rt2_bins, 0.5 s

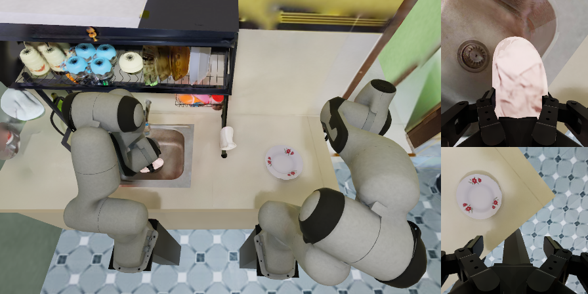R 330 -516 484, -2 -4 -100, -63 -77 4, 81. L 365 336 113, -3 -2 -100, -82 -57 4, 53. Camera -172 -46 1312, 49 0 -87, 4 -100 2

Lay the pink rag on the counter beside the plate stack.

0 128 129 128 127 128 129 11 121 84 128 128 127 97 216
